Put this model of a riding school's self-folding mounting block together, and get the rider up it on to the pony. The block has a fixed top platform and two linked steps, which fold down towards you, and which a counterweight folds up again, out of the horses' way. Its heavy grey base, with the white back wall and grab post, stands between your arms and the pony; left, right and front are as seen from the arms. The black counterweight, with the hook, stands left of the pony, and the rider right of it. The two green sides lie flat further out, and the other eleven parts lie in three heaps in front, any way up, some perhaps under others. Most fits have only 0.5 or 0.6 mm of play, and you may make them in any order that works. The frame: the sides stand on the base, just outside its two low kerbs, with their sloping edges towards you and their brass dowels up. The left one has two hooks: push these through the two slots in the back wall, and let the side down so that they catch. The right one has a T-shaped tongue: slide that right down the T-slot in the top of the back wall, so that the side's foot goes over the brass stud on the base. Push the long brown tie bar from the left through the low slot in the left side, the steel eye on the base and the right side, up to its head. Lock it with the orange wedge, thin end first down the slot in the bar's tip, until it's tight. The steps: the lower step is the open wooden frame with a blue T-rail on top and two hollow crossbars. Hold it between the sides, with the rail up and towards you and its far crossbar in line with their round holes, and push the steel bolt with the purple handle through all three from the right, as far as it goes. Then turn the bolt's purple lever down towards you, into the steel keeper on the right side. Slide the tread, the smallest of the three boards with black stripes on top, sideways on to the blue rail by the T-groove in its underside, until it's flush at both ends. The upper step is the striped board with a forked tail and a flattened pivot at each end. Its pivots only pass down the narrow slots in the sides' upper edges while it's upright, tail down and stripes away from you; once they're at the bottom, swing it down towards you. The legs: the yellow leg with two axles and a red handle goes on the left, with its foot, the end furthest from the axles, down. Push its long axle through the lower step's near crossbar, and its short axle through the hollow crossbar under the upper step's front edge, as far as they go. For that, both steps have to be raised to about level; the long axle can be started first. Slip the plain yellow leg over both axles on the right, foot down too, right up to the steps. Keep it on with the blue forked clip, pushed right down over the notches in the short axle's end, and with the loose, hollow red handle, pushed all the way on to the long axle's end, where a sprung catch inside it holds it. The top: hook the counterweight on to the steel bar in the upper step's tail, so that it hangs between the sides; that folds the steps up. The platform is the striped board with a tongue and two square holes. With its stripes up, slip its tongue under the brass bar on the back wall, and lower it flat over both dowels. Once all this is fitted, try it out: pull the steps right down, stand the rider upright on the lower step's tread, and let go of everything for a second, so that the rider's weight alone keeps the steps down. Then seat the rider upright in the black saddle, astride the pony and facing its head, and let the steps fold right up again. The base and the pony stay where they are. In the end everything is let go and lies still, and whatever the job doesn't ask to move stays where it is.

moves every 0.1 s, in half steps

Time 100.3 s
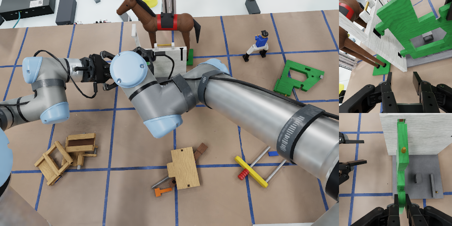C565 R477664347499594535600500502013 L456669372571560537502551414039

R501508506
R501508506
R501506506
R502506508
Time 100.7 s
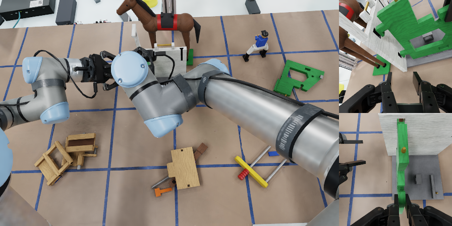C565 R477665347499594535600500502013 L456669372571560537502551414039

R500504509
R499504507
R498504505
R500502504
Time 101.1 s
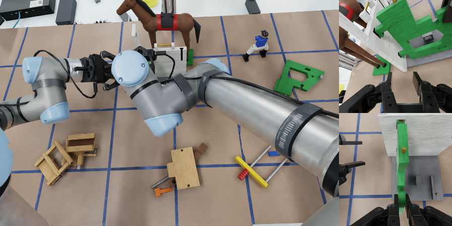C565 R477665348499594535600500502013 L456669372571560537502551414039

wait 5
R498502501
hold
R498500501
R499500503
hold
hold
hold
R499500503
hold
hold
hold
R501500502
hold
R499500503
hold
